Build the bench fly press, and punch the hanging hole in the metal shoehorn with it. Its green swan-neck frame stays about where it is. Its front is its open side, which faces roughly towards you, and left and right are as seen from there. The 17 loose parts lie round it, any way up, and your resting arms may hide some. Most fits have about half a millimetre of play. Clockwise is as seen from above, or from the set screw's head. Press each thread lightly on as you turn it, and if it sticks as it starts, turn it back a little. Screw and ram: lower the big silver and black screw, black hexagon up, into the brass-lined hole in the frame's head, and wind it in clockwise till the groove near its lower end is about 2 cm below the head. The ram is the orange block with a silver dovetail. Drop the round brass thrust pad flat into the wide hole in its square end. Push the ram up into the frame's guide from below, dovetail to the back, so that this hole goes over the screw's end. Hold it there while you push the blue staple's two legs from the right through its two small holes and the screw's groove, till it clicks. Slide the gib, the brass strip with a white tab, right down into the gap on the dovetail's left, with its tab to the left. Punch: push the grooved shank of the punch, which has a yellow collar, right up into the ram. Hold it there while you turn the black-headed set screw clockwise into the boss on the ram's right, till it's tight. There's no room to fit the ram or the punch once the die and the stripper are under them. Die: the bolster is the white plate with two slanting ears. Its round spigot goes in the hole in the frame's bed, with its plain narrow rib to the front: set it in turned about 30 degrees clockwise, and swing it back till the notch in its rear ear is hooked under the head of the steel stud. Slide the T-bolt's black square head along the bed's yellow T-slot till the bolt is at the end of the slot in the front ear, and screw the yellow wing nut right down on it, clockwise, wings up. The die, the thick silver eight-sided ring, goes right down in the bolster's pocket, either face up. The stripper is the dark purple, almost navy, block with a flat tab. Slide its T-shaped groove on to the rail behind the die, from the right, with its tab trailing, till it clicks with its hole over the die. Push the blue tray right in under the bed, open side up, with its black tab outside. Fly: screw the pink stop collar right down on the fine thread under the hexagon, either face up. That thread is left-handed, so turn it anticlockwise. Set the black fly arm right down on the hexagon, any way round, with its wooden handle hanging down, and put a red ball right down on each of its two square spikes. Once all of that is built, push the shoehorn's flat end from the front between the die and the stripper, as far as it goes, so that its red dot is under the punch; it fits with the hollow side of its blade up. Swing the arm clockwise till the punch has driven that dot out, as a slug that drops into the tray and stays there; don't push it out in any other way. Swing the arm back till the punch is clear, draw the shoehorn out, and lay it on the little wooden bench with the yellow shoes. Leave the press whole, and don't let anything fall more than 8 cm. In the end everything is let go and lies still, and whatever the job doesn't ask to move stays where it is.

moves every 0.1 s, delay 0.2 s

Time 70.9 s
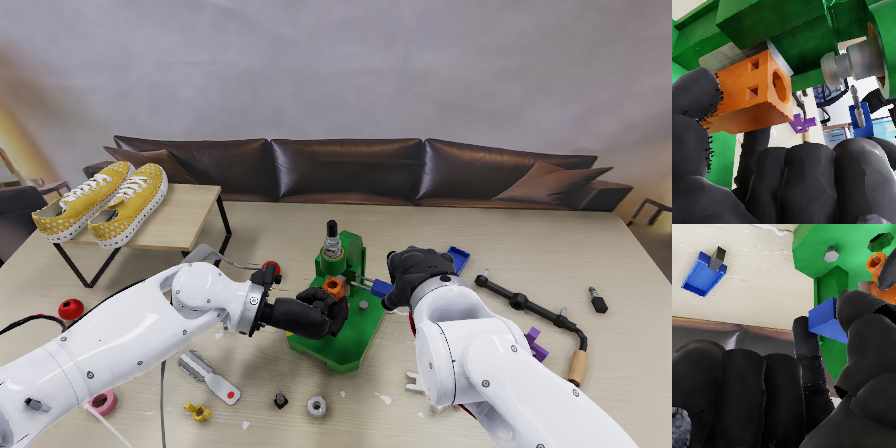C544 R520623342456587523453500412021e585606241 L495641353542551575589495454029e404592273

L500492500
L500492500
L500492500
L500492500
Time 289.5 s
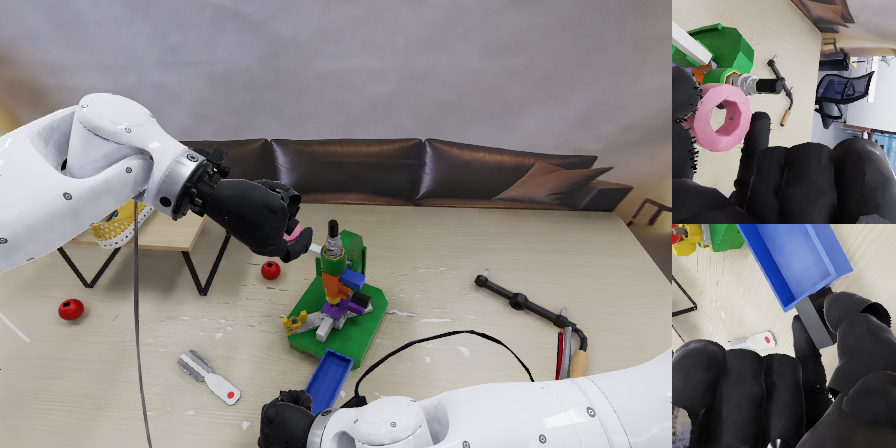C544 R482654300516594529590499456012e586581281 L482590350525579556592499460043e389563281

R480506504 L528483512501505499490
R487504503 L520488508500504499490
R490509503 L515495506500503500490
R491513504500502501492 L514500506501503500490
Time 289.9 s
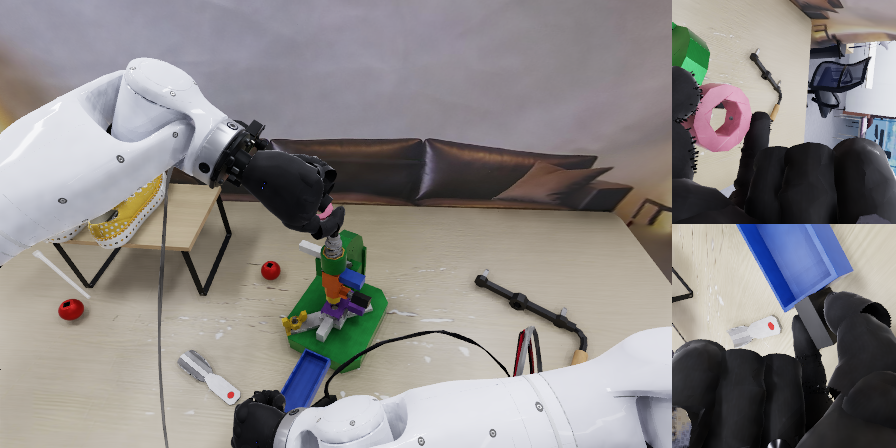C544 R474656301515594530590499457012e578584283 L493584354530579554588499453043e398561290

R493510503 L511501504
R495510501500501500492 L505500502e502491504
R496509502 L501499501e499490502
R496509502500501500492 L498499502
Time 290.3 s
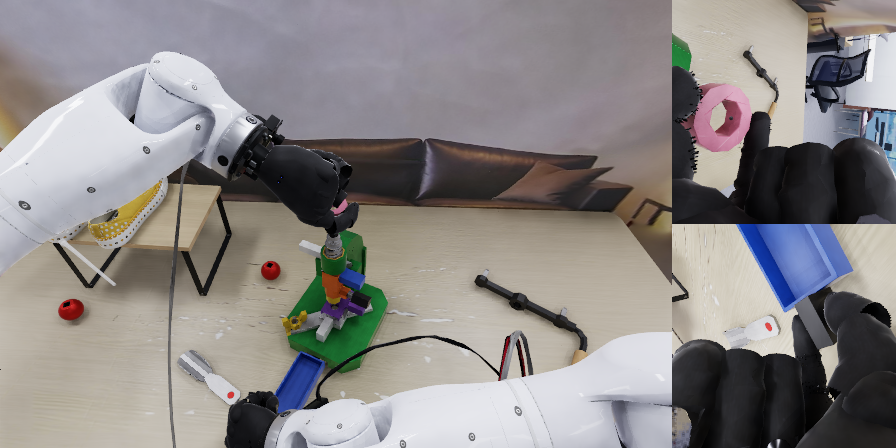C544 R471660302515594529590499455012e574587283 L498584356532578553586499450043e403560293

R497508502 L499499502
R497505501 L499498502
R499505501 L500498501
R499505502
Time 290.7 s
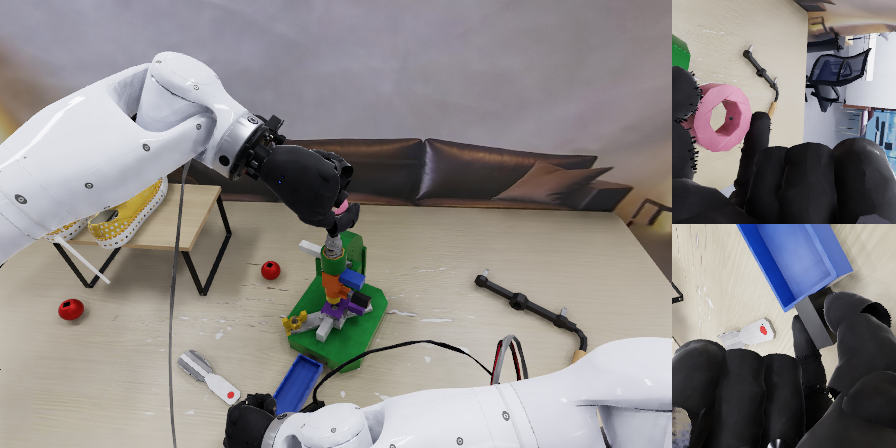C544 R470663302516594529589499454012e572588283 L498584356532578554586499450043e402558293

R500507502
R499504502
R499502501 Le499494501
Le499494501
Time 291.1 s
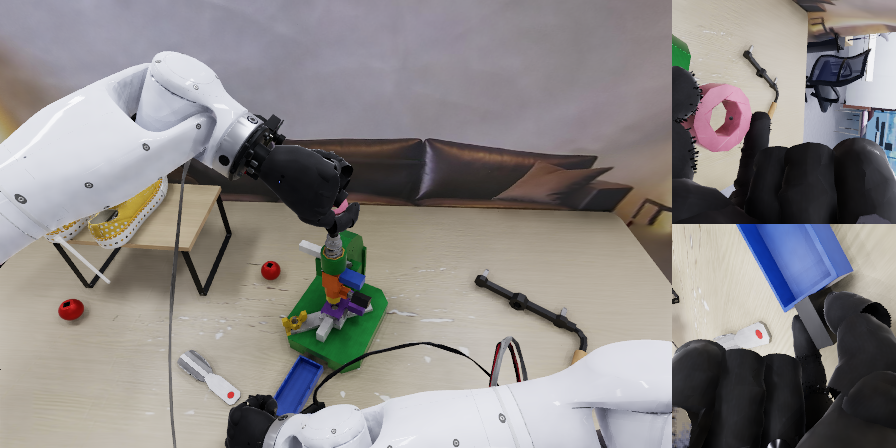C544 R470665303516594529589499454012e572589283 L498584356532578554586499450043e402558293

L498500501
hold
hold
hold
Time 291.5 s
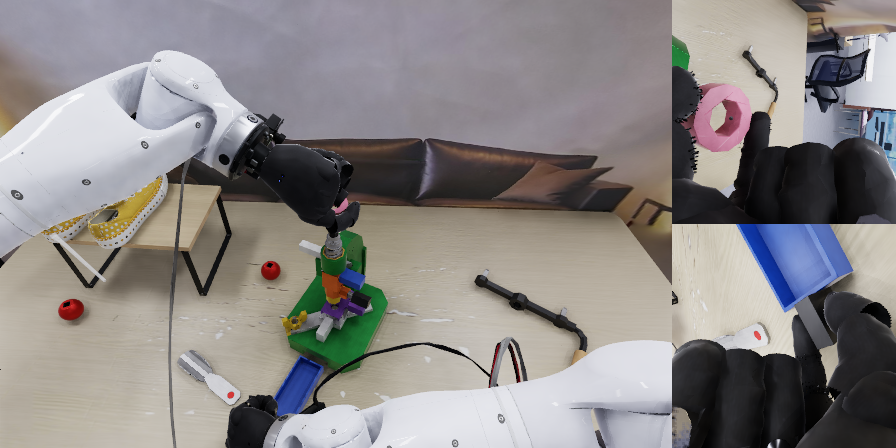C544 R470666303516594529589499454012e572589282 L498584356532578554586499450043e402556293

Le497485501
Le496470502
L498501502e497463502
L497503502e500462501
L496503502e502462500
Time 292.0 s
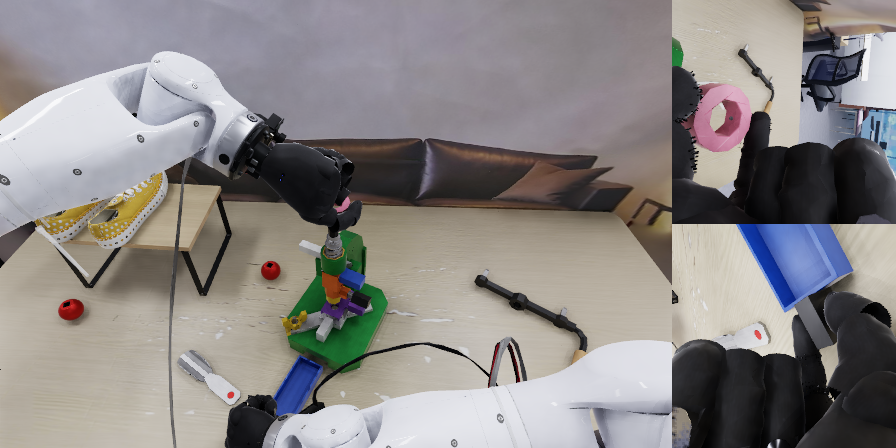C544 R470666303516594529589499454012e571589283 L498583356534578553586497449043e401549293

L496502502
L498502501
hold
hold
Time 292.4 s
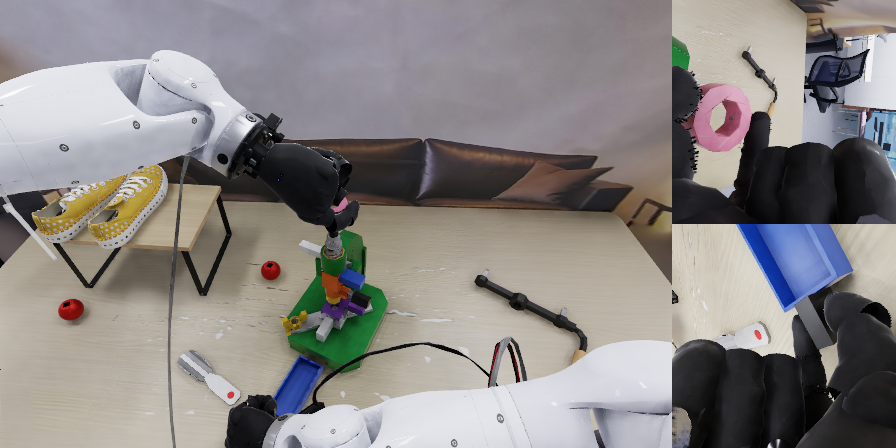C544 R470666303516594529589499454012e571589283 L497584356532578554587499450043e401538293

hold
hold
hold
hold
hold
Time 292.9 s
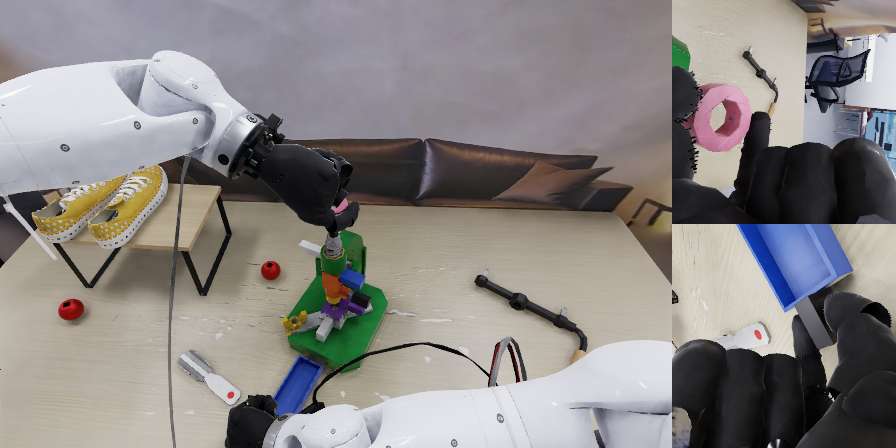C544 R470666303516594529589499454012e571589283 L498584356532578554586499450043e401538293

R501501502500501500492
R503502505501501501492
R504503506
R505504505500501500492
R504503503
R503502503
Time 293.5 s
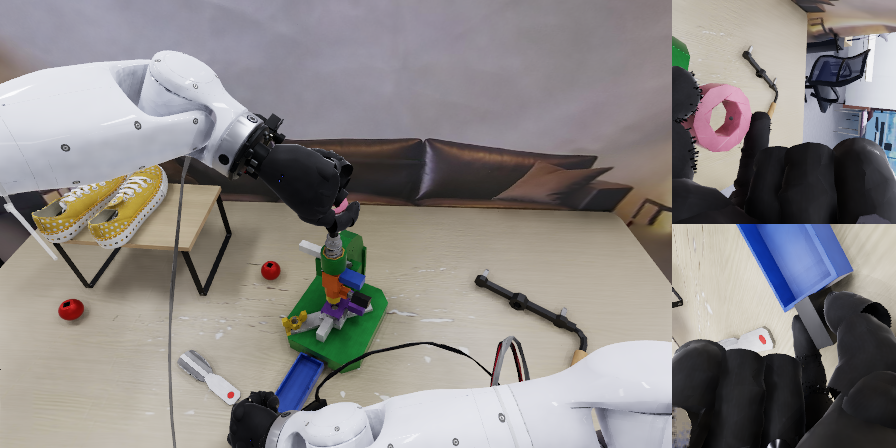C544 R470666305515594530589501454012e572589282 L498584356532578554586499450043e401538293

R503501503
R503501504
R504500504
R504500504
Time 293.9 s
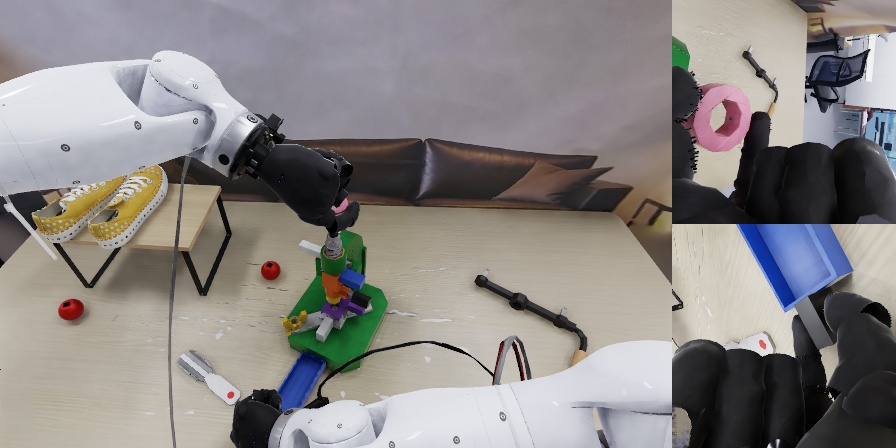C544 R471667306515594530589501454012e572589282 L498584356532578554586499450043e401538293

R504500505
R504500507
R505500508
R505500508
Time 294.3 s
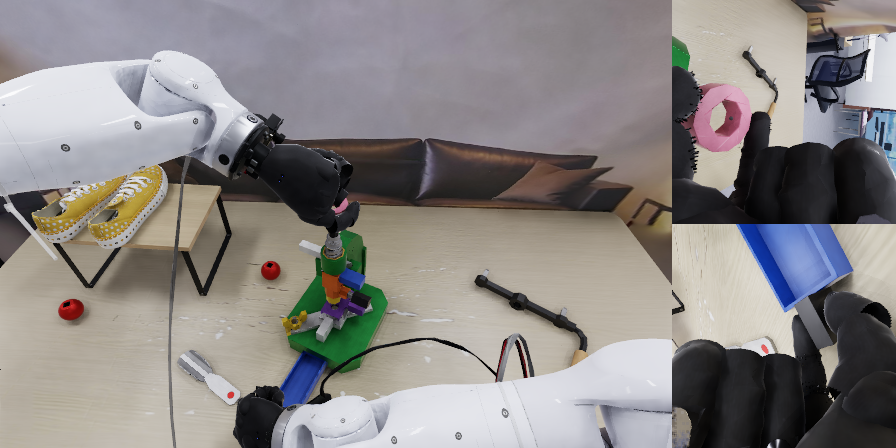C544 R472667307515594530589501454012e573588283 L498584356532578554586499450043e401538293

R504500508
R505500508
R505500508
R505500508
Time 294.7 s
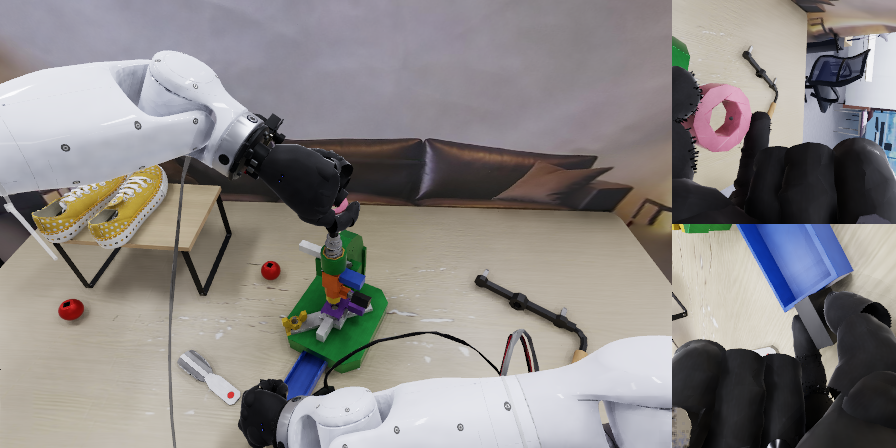C544 R473667310515594530589501454012e574588283 L498584356532578554586499450043e401538293

R505500508
R505500508
R505500507
R505500507
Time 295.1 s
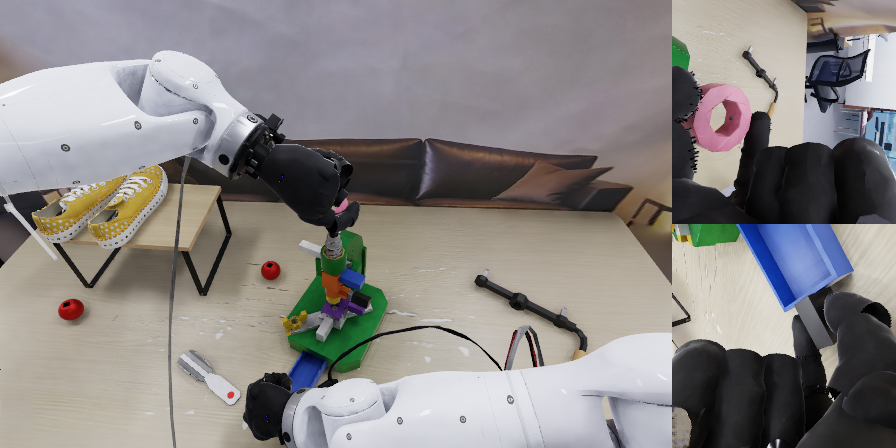C544 R475667313515594530589501454012e575587283 L498584356532578554586499450043e401538293

R505500508
R505500508
R505500508
R505500507
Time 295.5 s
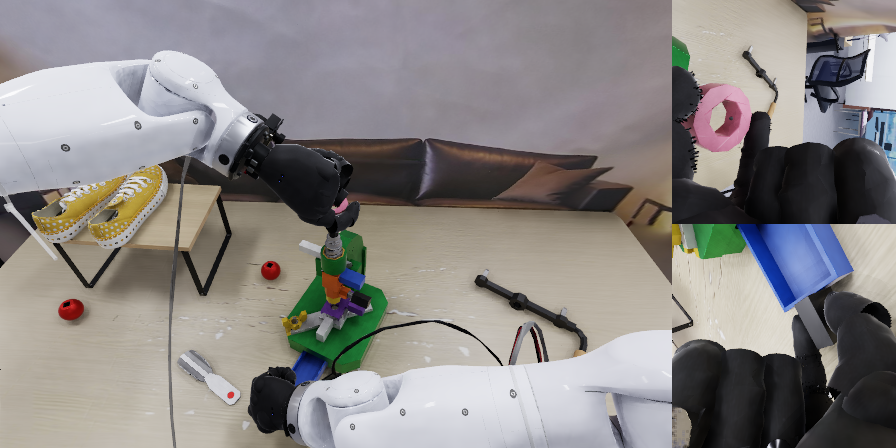C544 R476667315515594530589501454012e575586283 L498584356532578554586499450043e401538293

R505500508
R505500508
R505500508
R505500508
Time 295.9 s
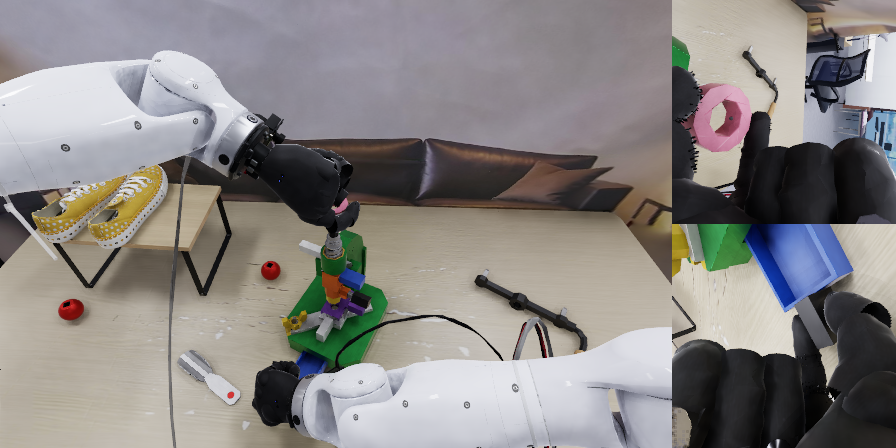C544 R477667318515594530589501454012e576585284 L498584356532578554586499450043e401538293

R505500508
R505500508
R505500507
R505500508
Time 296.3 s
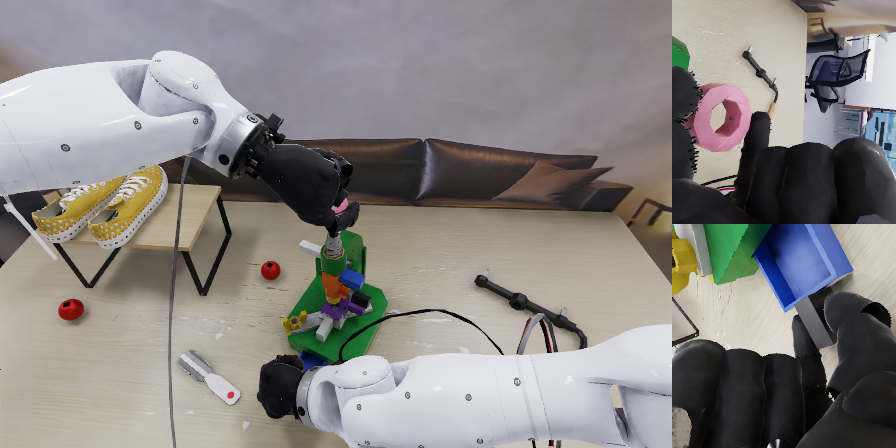C544 R479667320515594530589501454012e576584284 L498584356532578554586499450043e401538293

R505500508
R505500508
R505500507
R505500508
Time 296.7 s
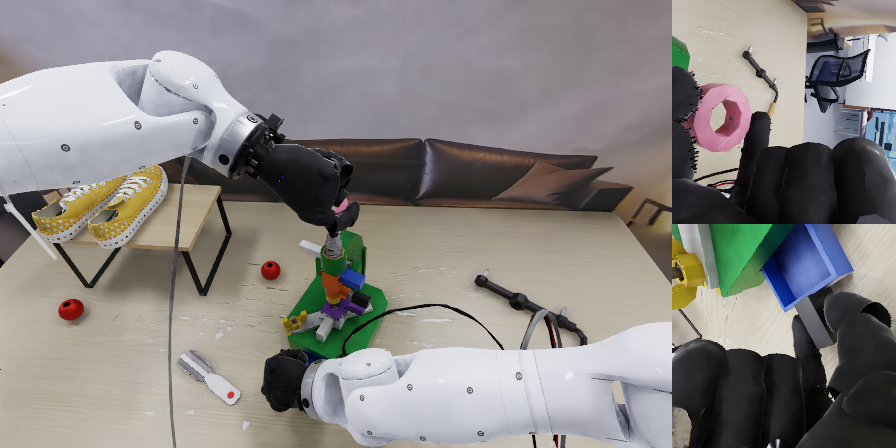C544 R480667323515594530589501454012e577584284 L498584356532578554586499450043e401538293

R505500508
R505500508
R505500508
R505500508
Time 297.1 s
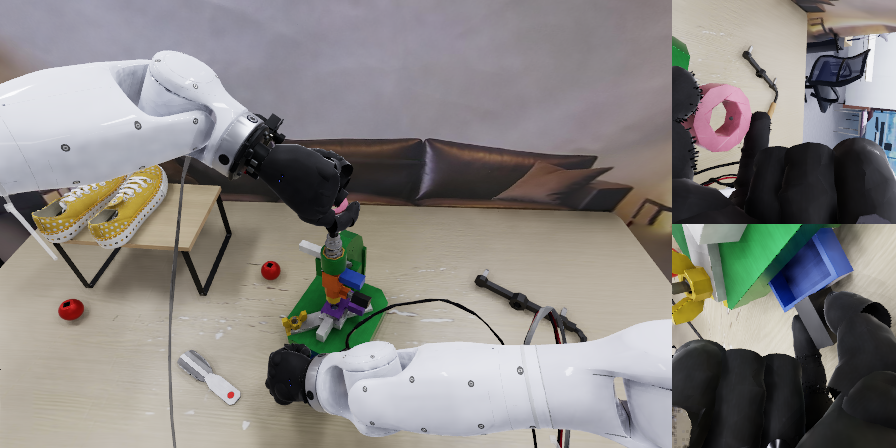C544 R481667325515594530589501454012e577583285 L498584356532578554586499450043e401538293

R505499508
R505499508
R505500508
R505500507
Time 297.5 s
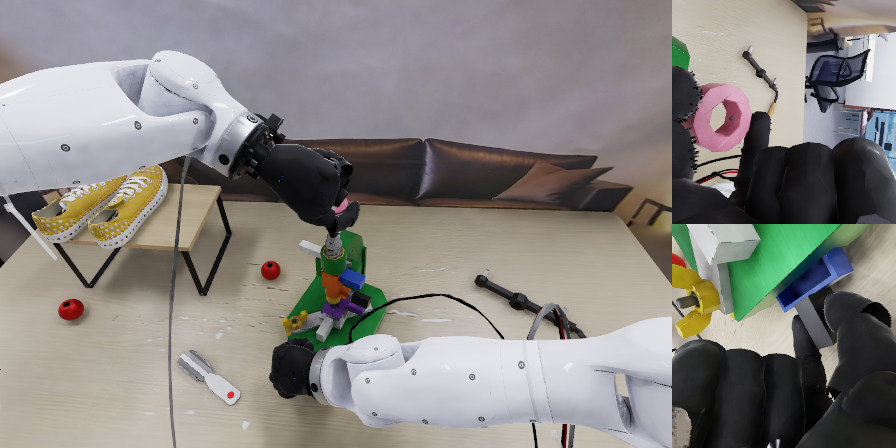C544 R483667328515594530589501454012e578582285 L498584356532578554586499450043e401538293

R504499506
R504499505
R503500505
R503500503
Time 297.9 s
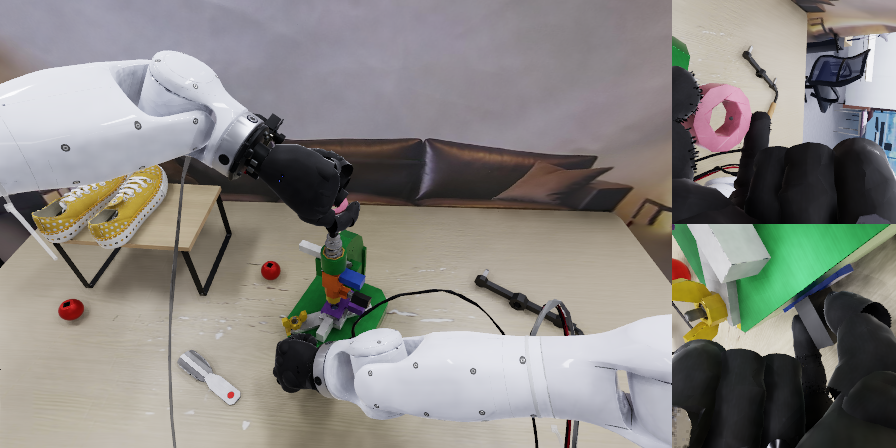C544 R484667330515594530589501454012e578582285 L498584356532578554586499450043e401538293

R502500503
R502500503
R502500503
R502499503
R502499503
R502500502
R502500502
R502499503
R502499503
R502500502
R502500502
R502500503
R502500502
R502500503501501500514
R502500503
R503499503
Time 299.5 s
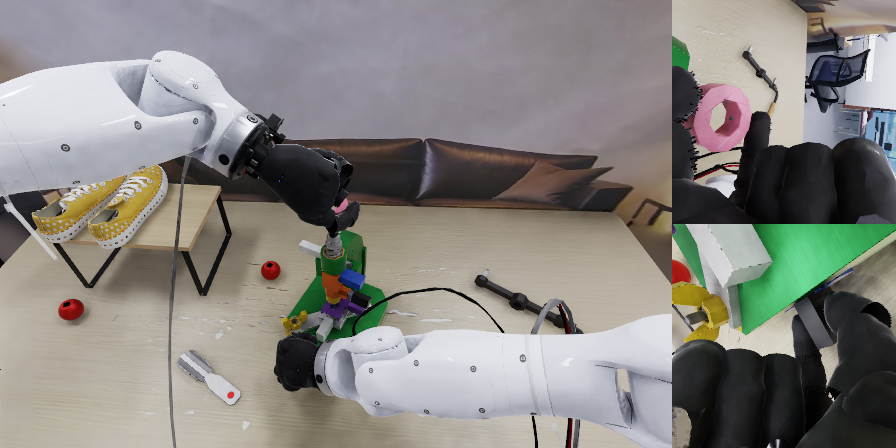C544 R484667330515594530589501454012e578582285 L498584356532578554586499450043e401538293

R502500501500500500494
hold
hold
R500500500500500500505
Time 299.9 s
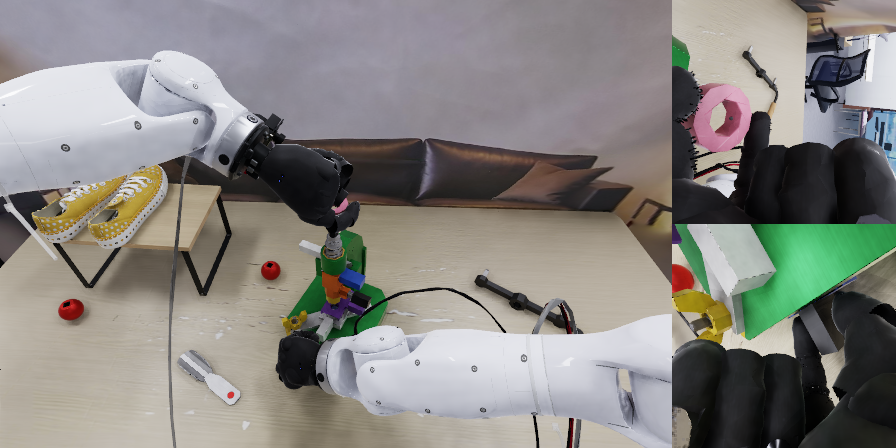C544 R485667331515594530588501453018e578582285 L498584356532578554586499450043e401538293

R500499500500500500505
hold
hold
hold
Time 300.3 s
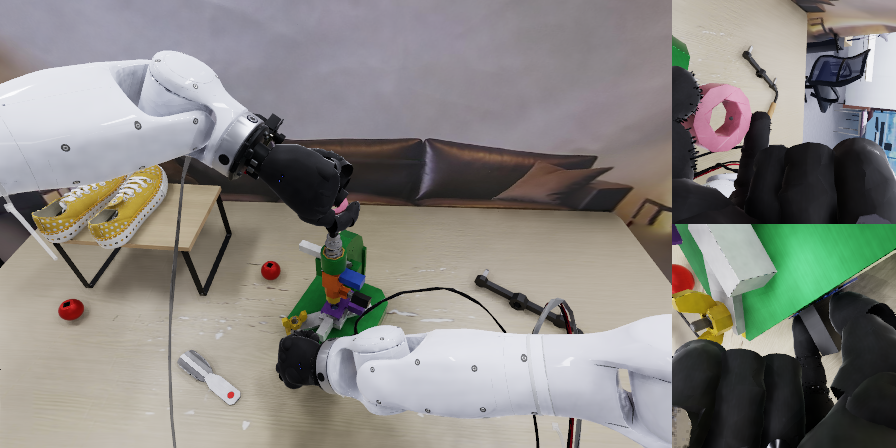C544 R485667332515594530588501453016e578582285 L498584356532578554586499450043e401538293

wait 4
L500503500
L500506500499500501490
L499507499
L499507499
L499508500499501500490
L499508500
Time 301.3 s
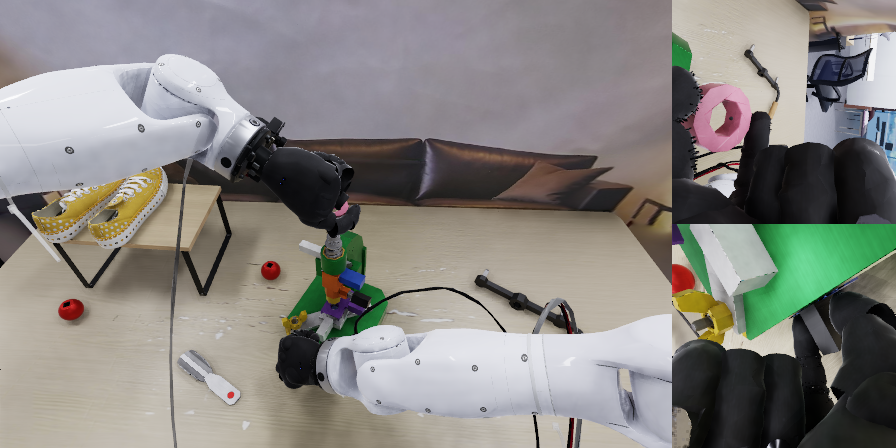C544 R485667332515594530588501453016e578581285 L498585356532579553586500450043e402538294

L499508500
L499508500
L499507500
L499508500
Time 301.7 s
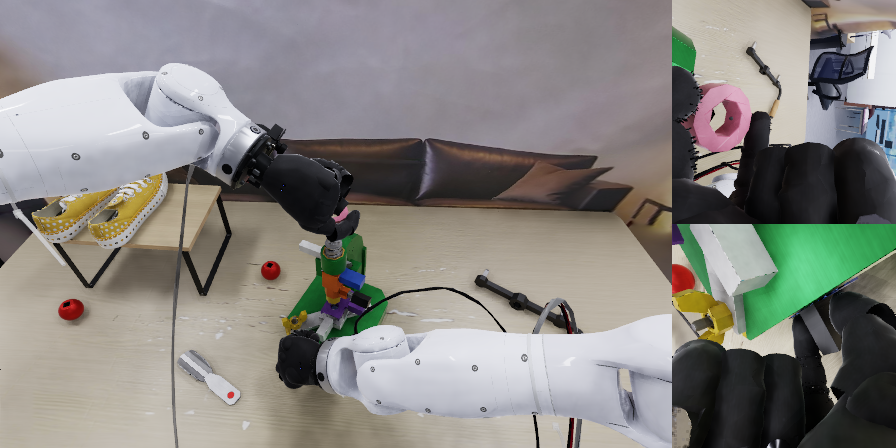C544 R485667332515594530588501453016e578581285 L498588356532579552586499449043e402539294

L499508501
L499508500
L499507501
L500508501
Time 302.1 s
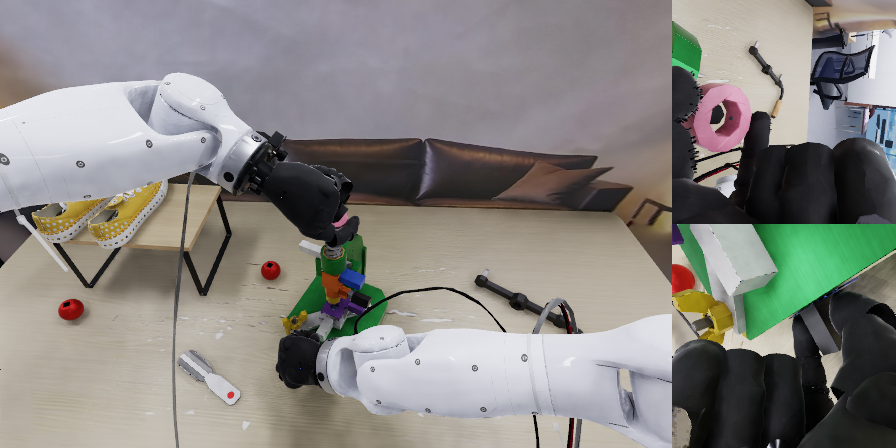C544 R485667332515594530588501453016e578581285 L498590355532579552586499449043e402540294

L500508501
L499508500
L499508500
L499507500
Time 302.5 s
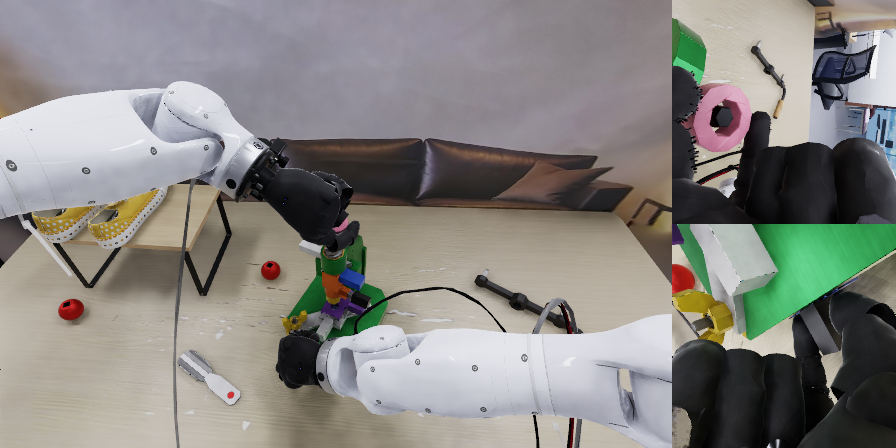C544 R485667332515594530588501453016e578581285 L498593356532579552586499449043e402541294

L499506501
L499505501
L499505501
L499505500
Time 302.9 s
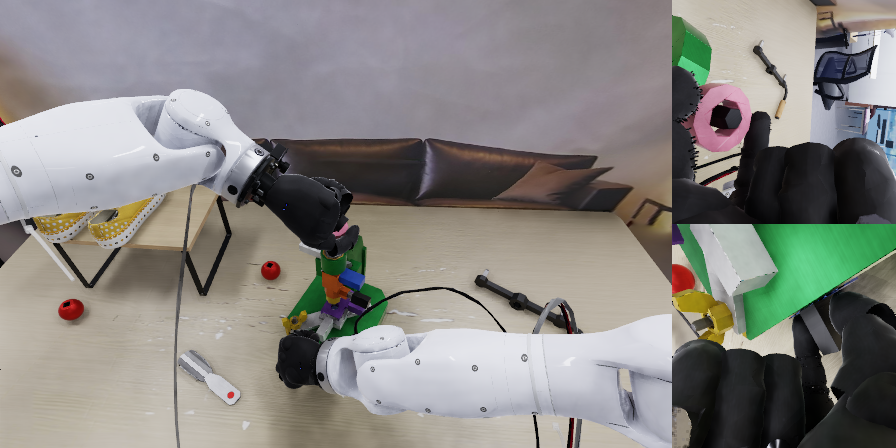C544 R485667332515594530588501453016e578581285 L498595355532579552586499449043e402542295

L499506500
L499506500
L499506500
L499506501
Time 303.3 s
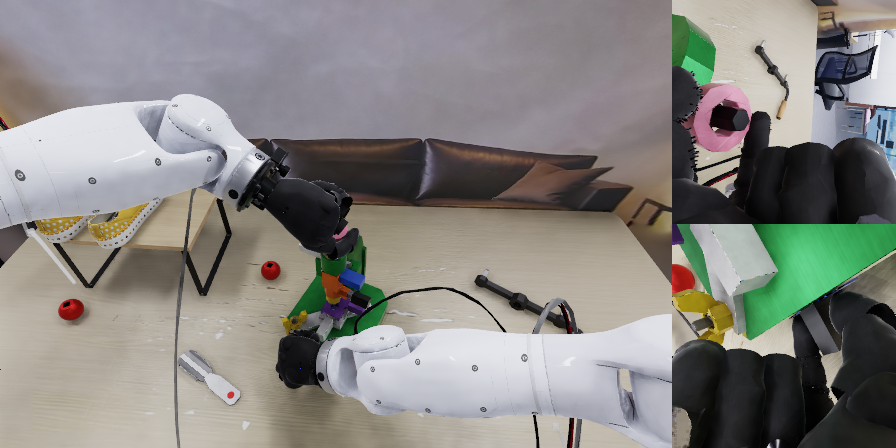C544 R485667332515594530588501453016e578581285 L498597355532579552586499449043e403543295

L499506501
L499506500
L499505500
L499506500
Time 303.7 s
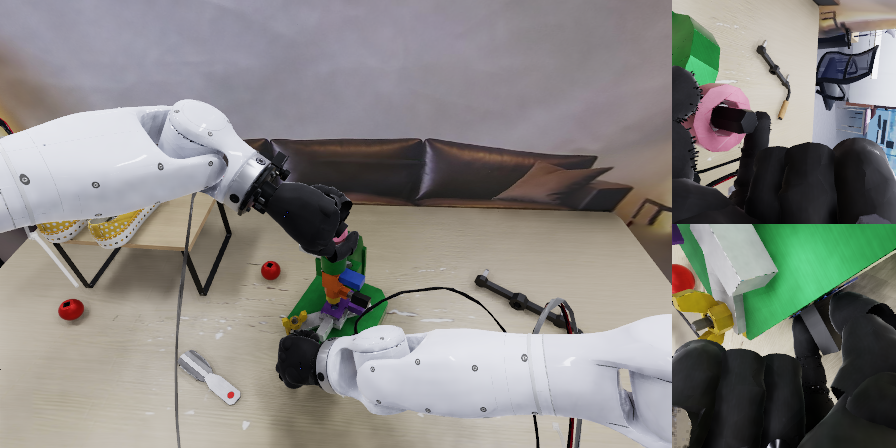C544 R485667332515594530588501453016e578581285 L498598356532579552586499449043e403543295

L500500500
hold
hold
hold
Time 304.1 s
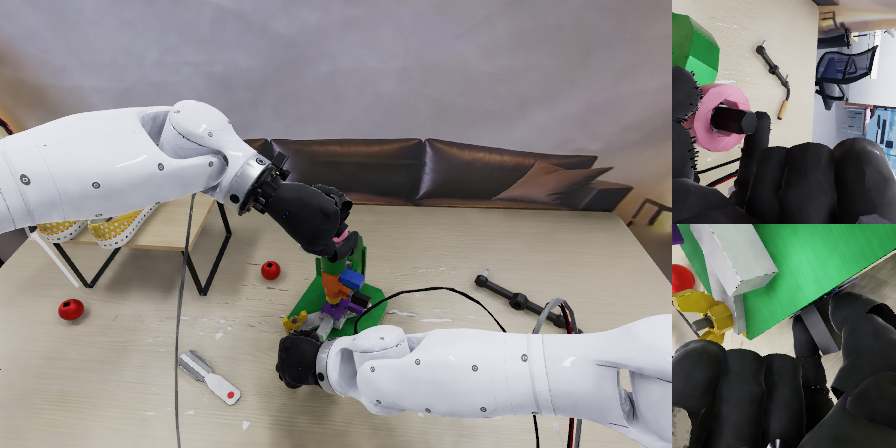C544 R485667332515594530588501453016e578581285 L498598356532579552586499449043e403544295

hold
L499501500500493500490
L498502501500486500490
L497501500501485500490
L497501499500485500490
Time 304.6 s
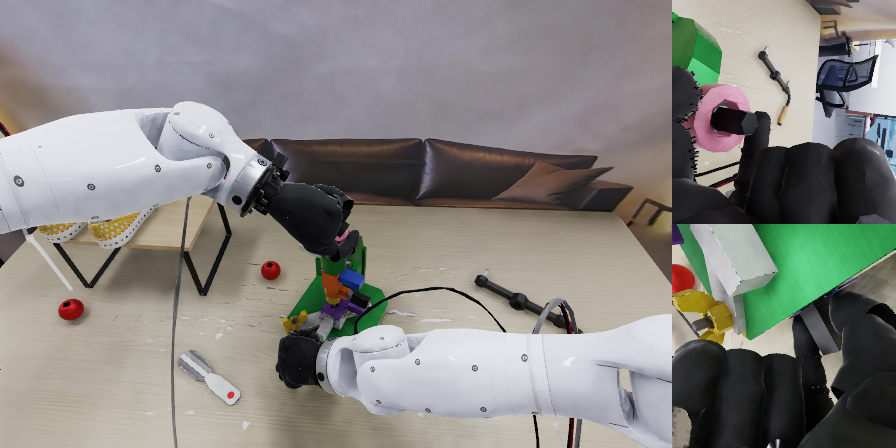C544 R485667332515594530588501453016e578581285 L498599356528579554589499455043e401544294

L498501499500485500490
L498501499500485500490
L498501498500485499490
L498501498500485499490
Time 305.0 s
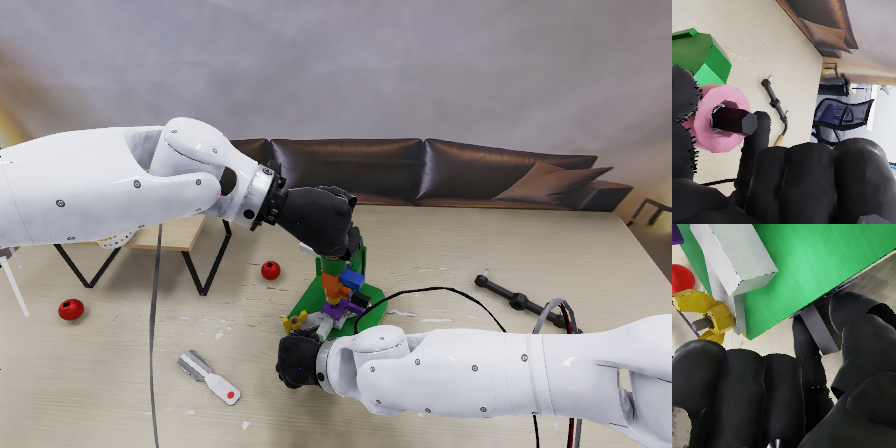C544 R485667332515594530588501453016e578581285 L497599356517579559596499474043e397544291

L498501499500485500490
L498501498499486500490
L498501498499486500490
L498501499500485500490
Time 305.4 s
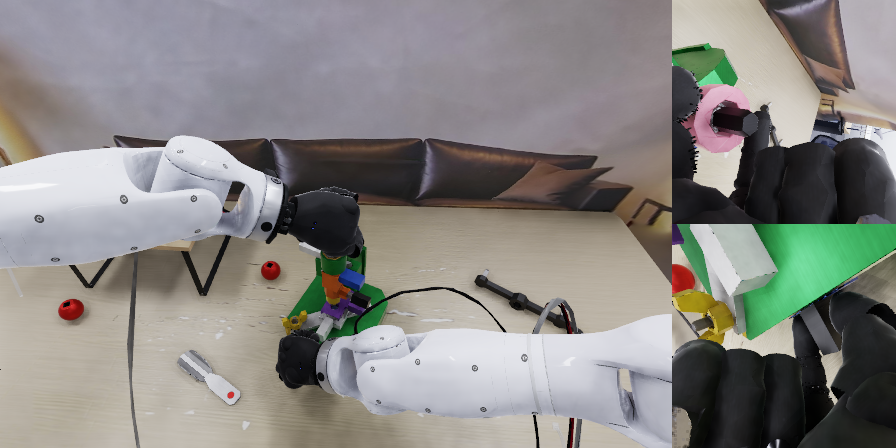C544 R485667332515594530588501453016e578581285 L497599357501579562600499499043e394546289

L499501499500485500490
L499501499500485500490
L500501498500485500490
L500501498500485500490
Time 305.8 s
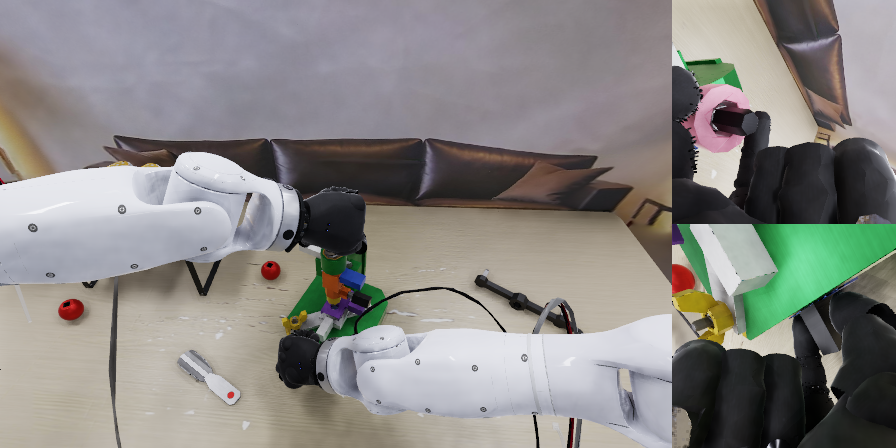C544 R485667332515594530588501453016e578581285 L496599357487579560598499522043e395549289

L500501499500486500490
L500501499500486499490
L500501498500485499490
L500501498499485500490
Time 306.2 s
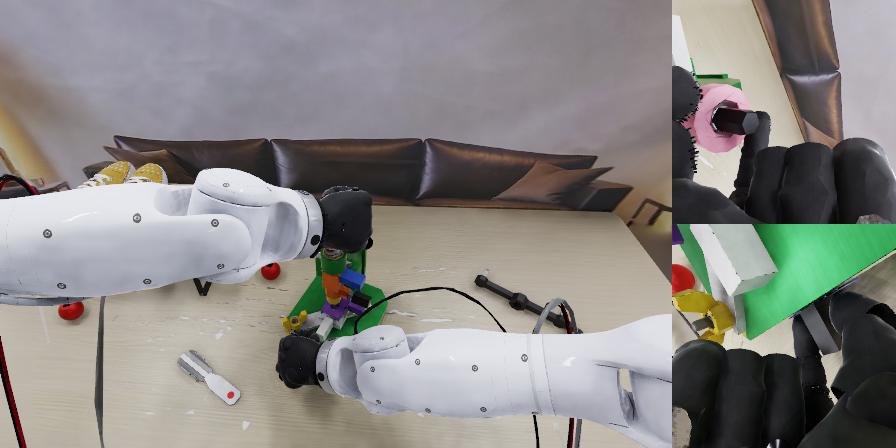C544 R485667332515594530588501453016e578581285 L495599356474578556590499543043e398551291

L500501499499485500490
L500501499500485500490
L500501499500485500490
L500501499500485500490
